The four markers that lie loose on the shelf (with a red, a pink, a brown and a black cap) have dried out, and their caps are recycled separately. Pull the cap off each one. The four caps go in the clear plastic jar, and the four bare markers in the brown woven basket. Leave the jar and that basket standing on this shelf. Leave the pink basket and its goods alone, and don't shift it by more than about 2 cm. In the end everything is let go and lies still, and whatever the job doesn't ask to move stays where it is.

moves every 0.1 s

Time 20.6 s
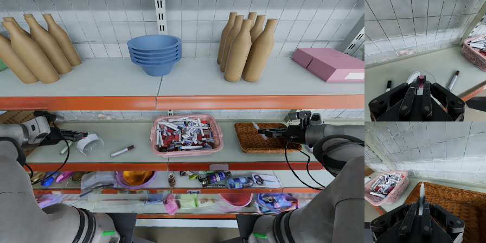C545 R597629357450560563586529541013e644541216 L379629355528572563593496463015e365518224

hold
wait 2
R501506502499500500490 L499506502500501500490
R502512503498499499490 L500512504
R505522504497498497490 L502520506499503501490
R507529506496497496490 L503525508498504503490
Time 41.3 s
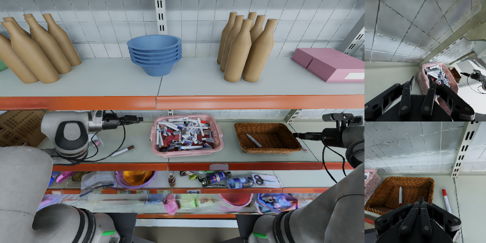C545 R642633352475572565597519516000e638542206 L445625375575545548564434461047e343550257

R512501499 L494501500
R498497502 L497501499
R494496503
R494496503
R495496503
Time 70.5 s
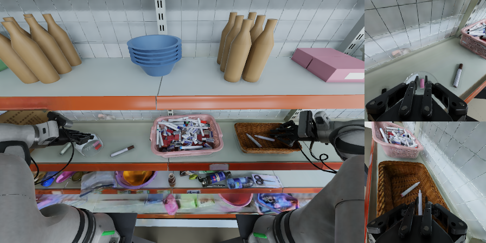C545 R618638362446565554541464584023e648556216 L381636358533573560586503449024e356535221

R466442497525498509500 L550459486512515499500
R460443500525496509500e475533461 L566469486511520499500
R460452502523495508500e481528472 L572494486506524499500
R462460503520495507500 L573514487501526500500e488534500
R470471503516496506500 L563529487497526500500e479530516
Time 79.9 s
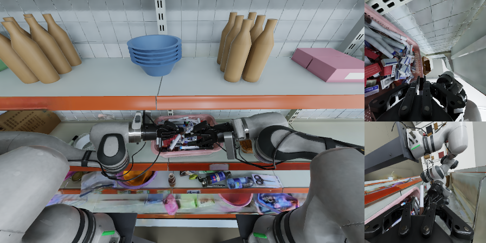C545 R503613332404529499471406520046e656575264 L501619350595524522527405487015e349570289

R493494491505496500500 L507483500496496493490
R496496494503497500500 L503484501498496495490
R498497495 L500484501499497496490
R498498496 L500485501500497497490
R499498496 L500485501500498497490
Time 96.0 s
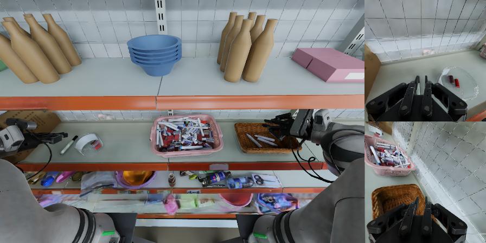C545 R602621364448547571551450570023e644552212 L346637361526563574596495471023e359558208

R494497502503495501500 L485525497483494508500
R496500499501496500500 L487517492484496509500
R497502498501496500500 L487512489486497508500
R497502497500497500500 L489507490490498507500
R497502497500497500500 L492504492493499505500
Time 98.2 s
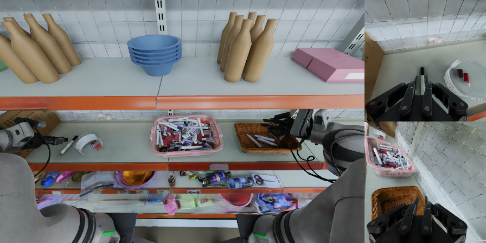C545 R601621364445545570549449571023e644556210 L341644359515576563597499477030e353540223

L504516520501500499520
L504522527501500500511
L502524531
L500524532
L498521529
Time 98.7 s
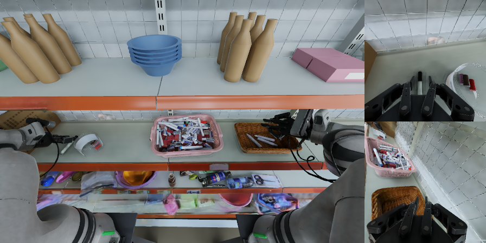C545 R601621364445545570549449571023e644556210 L345650366516576563597498477046e349541232

L497519525
L496516519
L495514515
L495510511
L495507508
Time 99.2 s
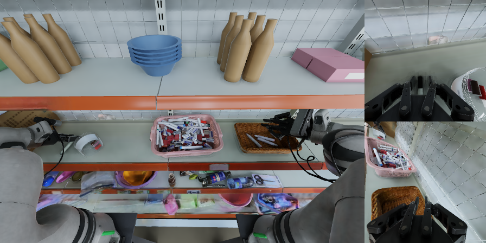C545 R601621364445545570549449571023e644556210 L345654371516576563597498477046e347543239

L496505507
L497505506
L497504506
L497504506
L498504506
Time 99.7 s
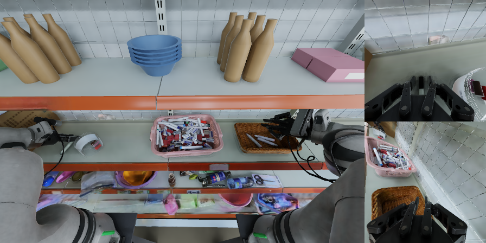C545 R601621364445545570549449571023e644556210 L344655371515576563597499477046e346544239

L499503505
L499502503
hold
hold
hold
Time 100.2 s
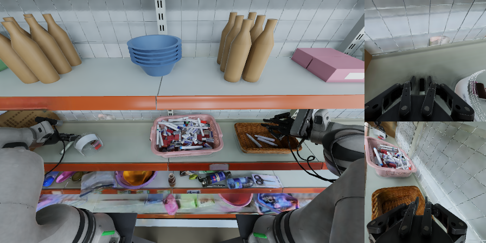C545 R601621364445545570549449571023e644556210 L344655373515575564597500477046e346546240

L500501498
L500501498
L500501498
L500501498
L500501498
L500501498
L500501498
L500501498499500500460
L500502498499500500460
L501502498499500500460
L503503497499500500466
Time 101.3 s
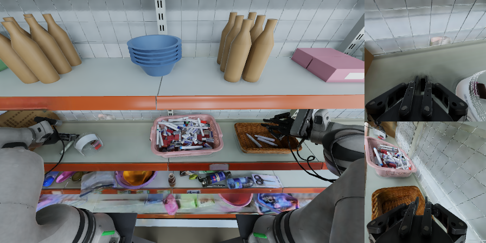C545 R601621364445545570549449571023e644556210 L343655373515575564597500478020e346546240

L503503497499500500475
L503503497499500500485
L502503497499501500487
L502503497499501500487
L502503497499501500487
L502503497
L502503497
L502503497
L502503497
L502503497
L502503497
L502503497
L502503497
L502503497
L502503497
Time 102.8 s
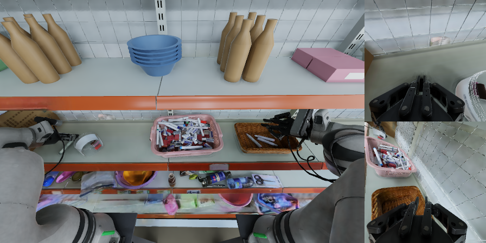C545 R601621364445545570549449571023e644556210 L343655373515575564597500478014e346546239

R495501501501498499522 L502495496499500499490
R490501502502496499522 L502487495499500498490
R482502503504493498520 L503475492500500496490
R477503504505491497511 L504464491501500494490
R470504505506488496500 L511451489504499488490
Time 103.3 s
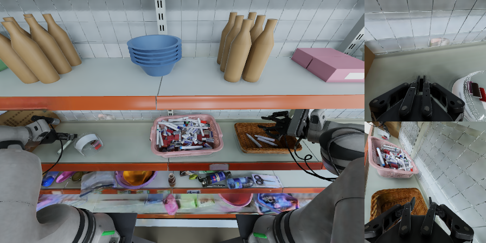C545 R597620365442545568543446572045e646556213 L343651371517576563598496479014e347545234

R464505505507487496500 L519445488507498483490
R458505503508485496500 L533439489509498477490
R455505502509484496500 L543435491510498472490
R451504500511483496500 L558436494510498468490
R449503498511482495500 L567438497510499465490
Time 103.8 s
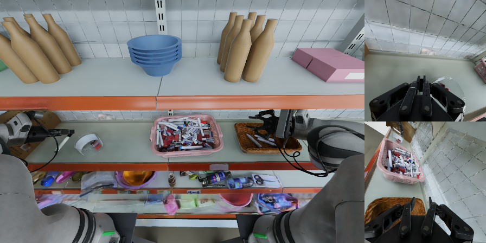C545 R583621366434543561528439574045e649558219 L353636365532569565595471484014e354548218

R447502495512482495500 L579449500508501467490
R446500494512482495500 L587458502506502468490
R446499491512482496500 L592468505503504473490
R446498490512482496500 L593475506500505476490
R447498488512483497500e507517522 L593482507497506480490
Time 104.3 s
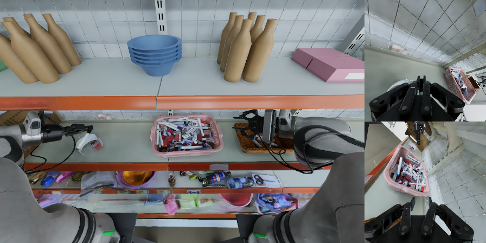C545 R561620363423540550506427568045e653563229 L387627363557552563576438482014e356557211

R447498486512483497500e507514524 L592487508495506482490e483498527
R447499484511483497500 L591489509495506485490e478494537
R448498484511483497500 L590490509494506486490
R449499483511483497500 L588491506493507488490
R449500482511483498500 L586492504493507489490
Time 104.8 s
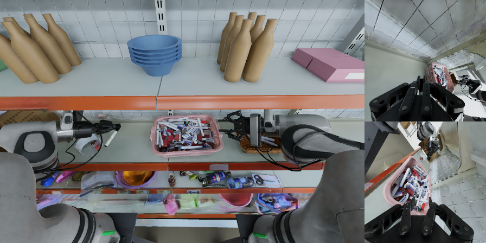C545 R542618357415538537489419558045e656564240 L423625365573544551561423480014e349559225

R449501480511482499500 L585491500493507490490
R450501478511482499500e503516533 L585490498493507490490
R451501476510482500500e502517532 L585487494493507490490
R452502473510482500500 L584486492493506490490
R453500471509482501500 L583484488493506489490
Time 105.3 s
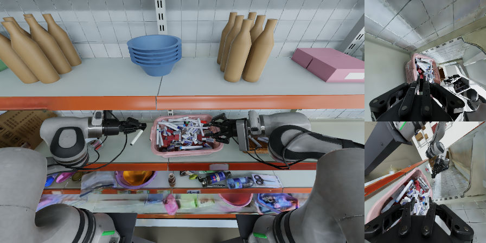C545 R525617349410537523476414545045e657566251 L454623362584539539548414482014e343560246

R455499469509482502500 L583483484494506488490
R457496466509481503500 L581482481494505488490
R460494465510482503500e497519521 L580480480494504487490
R465493467510483504500e497517516 L574480481495504486490
R470493467508484504500 L568480482496503486490
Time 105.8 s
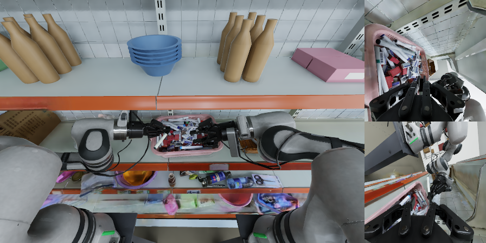C545 R509615338406534507470409529045e657569261 L485620353591531526536408486014e343561273

R476494471506486504500 L555482487497501487490
R481493475505488504500 L546483490497500488490
R487494482504491504500 L533484495498499490490
R490495486503493504500 L523486499499498492490
R493497491502495503500e499511499 L512488505499497494490
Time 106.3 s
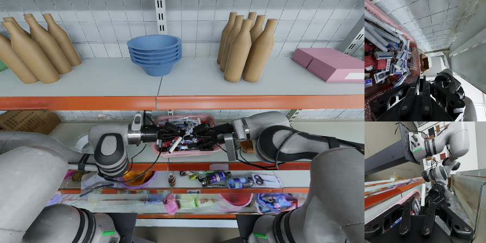C545 R503613329405531497469407518045e657572264 L503617345596522519525404488014e348569288

R495498494501497502500e499509499 L505491508500497495490
R497499496500497502500 L501492510500497496490
R497500497 L500492510501497497490
R498500497 L500491509501497497490
R498500497 L500491508501497497490
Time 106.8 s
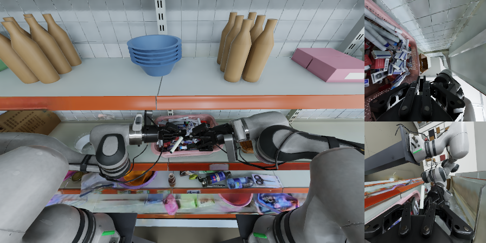C545 R502612328405531495469406517045e657572264 L504617345596521520523403490014e348571289

R498500499 L500491508501497498490
L500492506502498498490
R501501502 L500494504
R501501502 L500496502
R501501501
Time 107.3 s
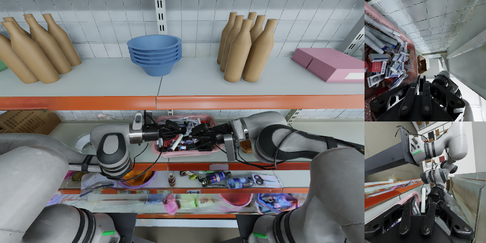C545 R501612328405529494470406516045e656575264 L504614347596518522521403489014e349573289

hold
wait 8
R493502498
R486504498
R478505497500500501500
R471507499
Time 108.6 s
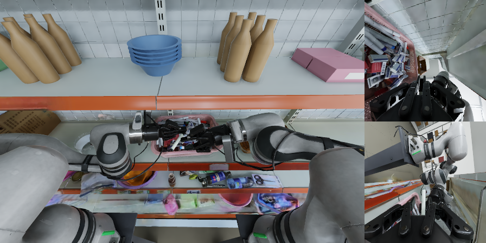C545 R499612327404528493471406516045e656576267 L504614348596518522521403489014e349573288

R471508501501500500500
R473508503
R479506505500501500500
R484505506
R491503506e494495521
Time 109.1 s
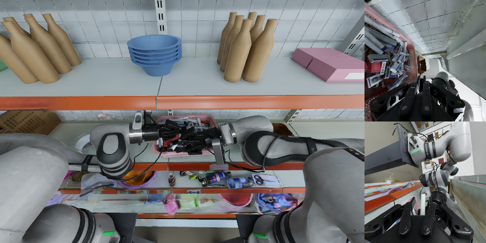C545 R491615325404527491472405515045e653576279 L504614347596518522521403489014e349573288

R494501507e496494515
R496500506
R497501506
R498501505
R498501505
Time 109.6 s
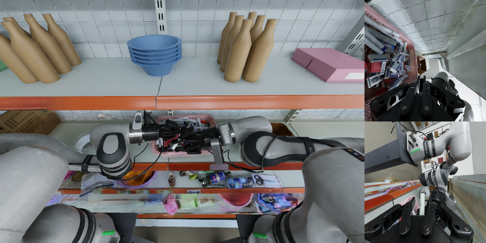C545 R490614326404526492473405515045e652576281 L504614347596518522521403489014e349573288

R498502504
R499502502
hold
hold
hold
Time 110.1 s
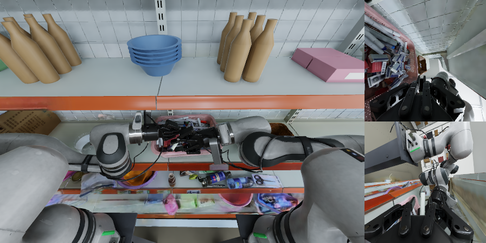C545 R490615327404527493472405516045e652575283 L504614347596518522521403489014e349573288

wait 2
R500498500
R500498500
R500498500
R500498500
R500498500500499500460
R500498500500499500460
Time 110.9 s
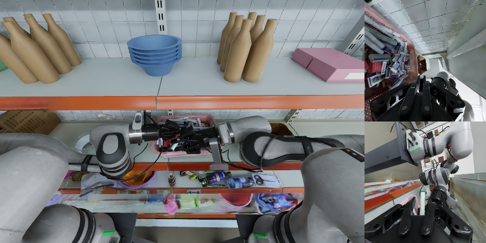C545 R490615327404527493472405516038e652575283 L504614347596518522521403489014e349573288

R500499500500499500460
R500500499500499500467
R500501498500499500476
R500501498500499500486
R500501499500499500487
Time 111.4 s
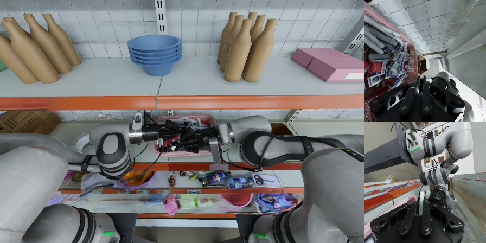C545 R490615327404527493472405516013e652575283 L504614347596518522521403489014e349573288

R500501499500499500487
hold
hold
R498501495 L502501504
R496500492 L504501508
R493500487 L506501513
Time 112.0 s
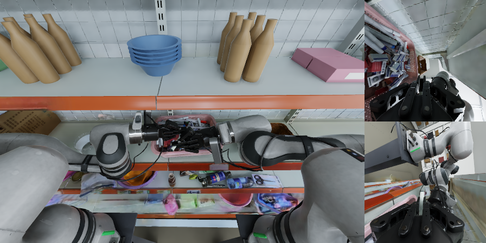C545 R490615327404528493472405515013e652575283 L504614347596518522521403489014e349572289

R491500482 L509501518
R489500478 L511501521
R486500474 L512501524
R485500470 L511500523
R485498469499497500490 L510499522
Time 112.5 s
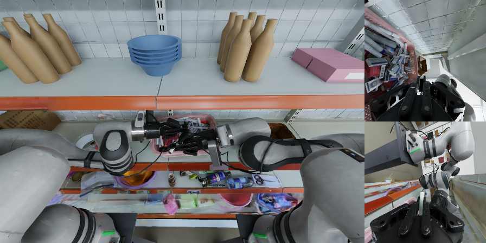C545 R487615323404527492472405515013e651574285 L505615351596520522522403489014e350572292

R492499482 L509499517
R498500493 L507500511
R507503504499505499490 L499502510501499500490
R513503511498507499490 L491503510502499501490
R523506524496512498490 L476506513505498505490
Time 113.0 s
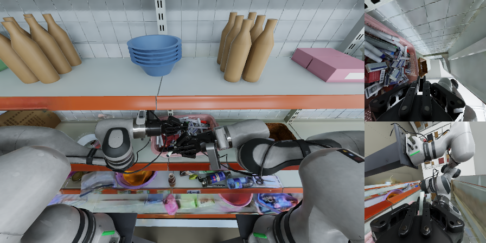C545 R487615322404528492471406518013e650572287 L505615354595520523523403488014e350571292

R533507535494516497490e510478481 L462508515507498508490
R546510546492521496490 L443513515510499512490
R556512553490524496490 L431515512512500516490
R565512556488526496490 L422517509514500518490
R570511556488527497490 L418517506515500519490
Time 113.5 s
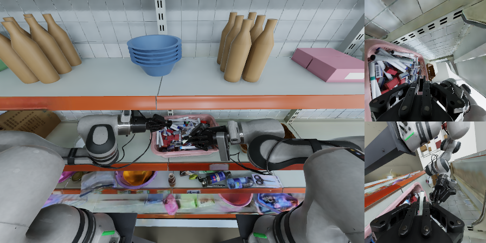C545 R504619339406532513474410535013e655567275 L483619362590530531537409479014e345564276

R574508554487527498490 L419518502515500520490
R576506551487527498490 L421518500514500519490
R578503548488528499490 L423518497514500519490e500485428
R580503544488528499490 L424518495514500519490e504490430
R582503538488528499490e499472458 L424518493514500519490
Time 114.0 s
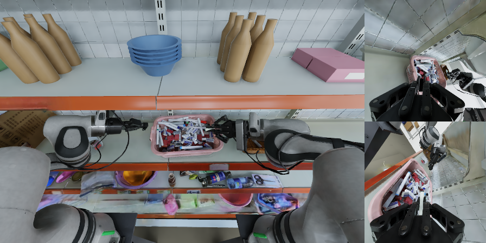C545 R533622358415537538489418556013e657560256 L452624364581543541557425467014e343556250

R584503534488528500490e497471459 L424518492514500519490
R587504528488528500490 L425517490513500519490
R588504524489528500490 L426515489513500520490
R589504518489528500490 L426512487512500521490
R590505514488529500490 L426510486511500522490
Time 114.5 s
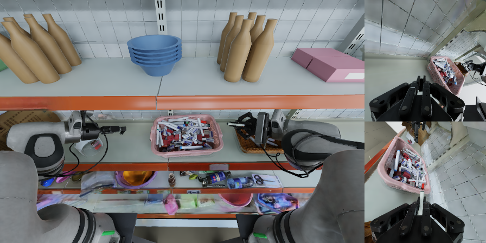C545 R565625367431543558513428568013e655553239 L423629362568551553573445459014e349553226

R590504509488529500490 L427506485510500524490
R591504505488530500490 L427504484508501526490
R591502500488530499490 L429503483506501527490
R590501496487530498490 L430502482505501528490e526477470
R582500493488528498490 L436505483503502526490e522479477
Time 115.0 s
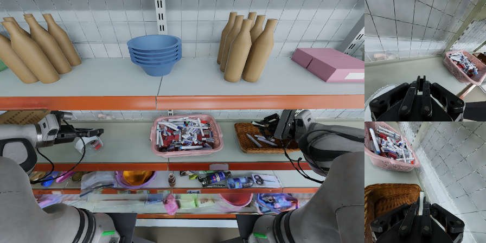C545 R598628368454551572541440569013e650540230 L396627358549561562586474457014e358545212

R575500491488525497490 L440507484501502524490
R562500490490521497490 L449508487500502521490
R553499491492519497490 L456509490499503519490
R540498493494515497490 L467508492498503515490
R531497496496511497490 L474508494498503512490
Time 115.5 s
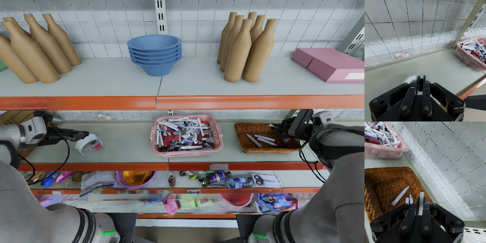C545 R618629364470560574557448564013e645528230 L381628355536569563590493457014e363539208

R520495498498507497490 L482507495498502508490e501499499
R514494500500505497490 L487506496499502506490e501503498
R510493502501504497490 L490506497499501504490
R508493503501503497490 L492505497499501504490
R507493503501503497490 L492505497499501503490
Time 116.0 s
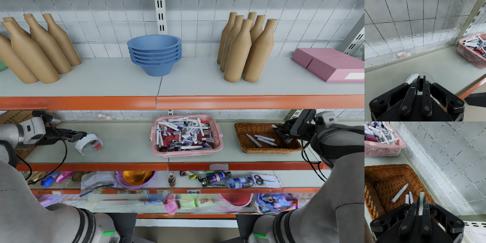C545 R621630364473561574558450564013e644525230 L379628355533570563590496456014e363538208

R507493503501503497490 L493505497499501503490
R505495502501502497490 L494505497
R502497500 L496503499
L499502500
hold
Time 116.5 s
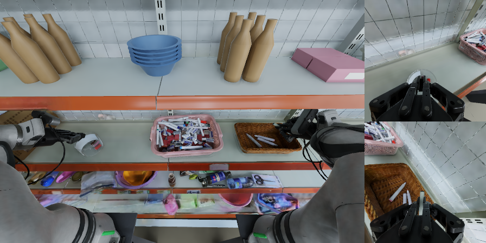C545 R622628364476562575559448562013e643522232 L377630353532572561589499455014e364538208

L502500502
L502499502
L502499502
L502499502
L501500502
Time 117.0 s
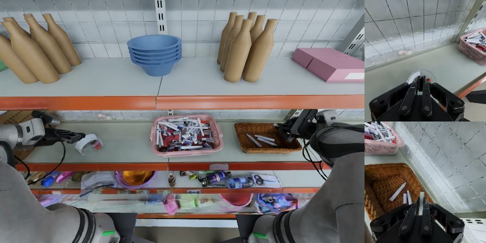C545 R622628364476562575558448562013e643522232 L377629354532572561590498455014e363538208

hold
hold
hold
hold
hold
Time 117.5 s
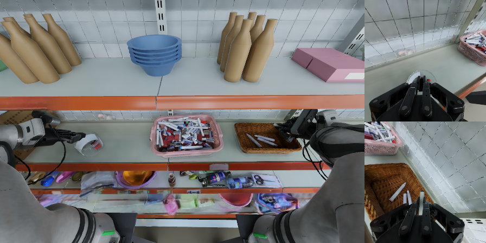C545 R622628364476562575558448562013e643522233 L377629354532572562590498456014e363539208

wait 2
R499508504500501501490 L502508502499501501490
R498516507499502502490 L503515505498502502490
R497526511498502502490 L505524508497502502490
R496533515497502503490 L505529512496502503490
R497535517496502503490 L504529514497502504490
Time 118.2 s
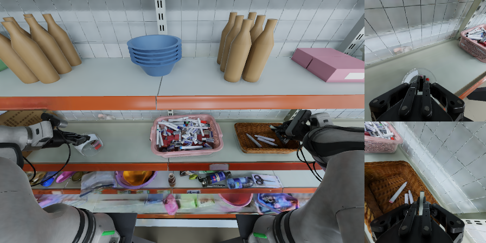C545 R620635366476563574561451562013e646524240 L379637355533574558588497453014e359541214

R499535518497502502490 L502529514497502504490
R501531517497503502490 L499524511497501504490
R502527515498503501490 L496520509498500504490
R503520512 L494513506499500504490
R504515510500502500490 L493508504500499504490
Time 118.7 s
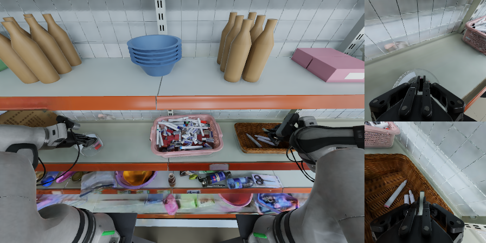C545 R619645370476566571564456563013e650529253 L382647360534577555587497450014e351542225

R505508507 L493503501500499504490
R506504506 L492503497499499503490e500489507
R507501505 L492503495e501488505
R507500504 L493503494
R506500504 L492503494
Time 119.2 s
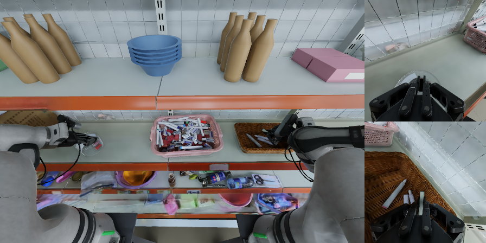C545 R619647371476566571564456562013e651530254 L382647361533577555587499450014e351542227

R506500504 L493503494
R504500503 L493503494
R503500503 L493503495
L495503495
L497503496
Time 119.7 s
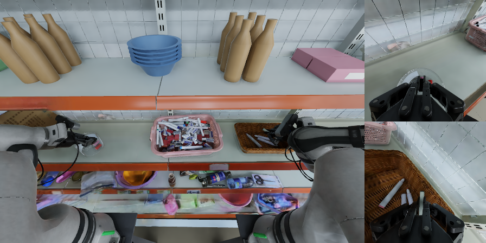C545 R620647371477566572565455562013e651531255 L380647360531577555587500451014e351540227

L500503497
L502502499
L504502499
L505501500
L505501500
L505501500
L505501500
L505501500
L505501500
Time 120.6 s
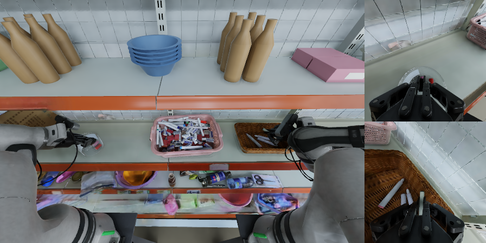C545 R620647372477566572565455562013e651531255 L379647359530578555587501451014e351539228

R499500499500499500514 L505501500500501499514
R499500499500499500510 L505501500500501499510
R499500499500499500510 L505501500500501499510
L505501501
R500492498 L503492499501500499500
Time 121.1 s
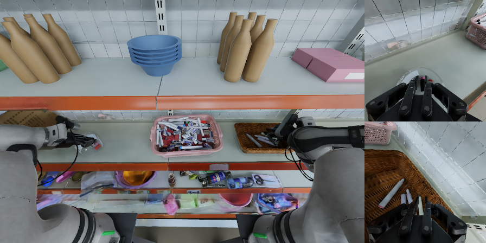C545 R620647372477566572564455562023e651531255 L379647359530578554587500451024e351539228

R501484496501500501500 L502484498503500498500
R502471492503499501500 L500470494505499498500
R502460487504499501500 L498456490506498498500
R505452473504497501500 L493443478507498499500
R507449460504496501500 L489437467506498499500
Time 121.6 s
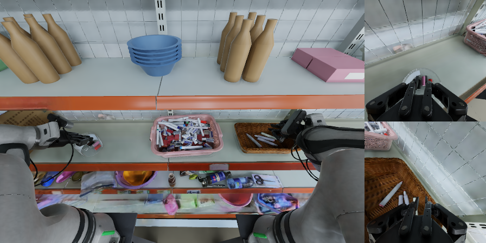C545 R622636370476560576562449560023e648529241 L377639356530576558589500454024e357537219

R510460447502495500500 L486446454503498500500
R511471439501495499500 L484455448501498501500
R506483444500494499500 L487469452498499502500
R501488454501494499500 L489477460497500502500
R496491469502494500500 L494482474498502501500e536505471
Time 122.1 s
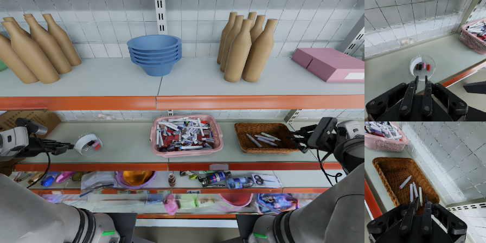C545 R630628351475562575557447563023e635529209 L369630338526579556591500458024e377533198

R492492480501495501500 L497485484498502501500e525506480
R490494491501496502500 L500484495
R489495497500497502500e493509488 L502483502503503500500
R488497499499497502500 L503482506504502500500
R489498499499498503500 L503483506505502500500
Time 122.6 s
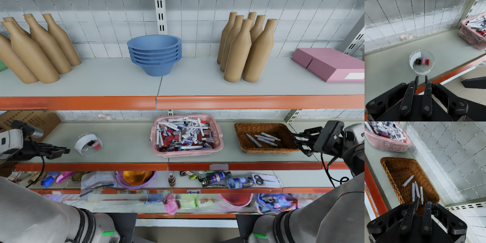C545 R630627346474560576554444563023e629533201 L368631333525582551590499457024e381533195

R491499498498499503500 L503482506505502500500
R492499498498499504500 L503483506505502500500
R493499498498500503500 L502485505504502499500
R495498499 L502489504503501499500
R497498499 L501494502
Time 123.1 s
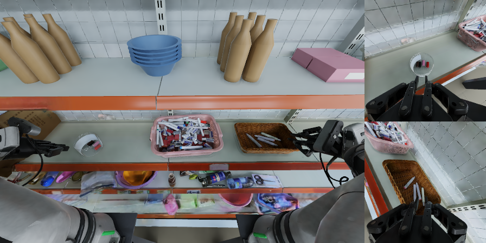C545 R628627346472560575555446564023e629534200 L368627334526581553590500456024e383534193

R498499499 L501497502
hold
hold
hold
L500502499
L500502499
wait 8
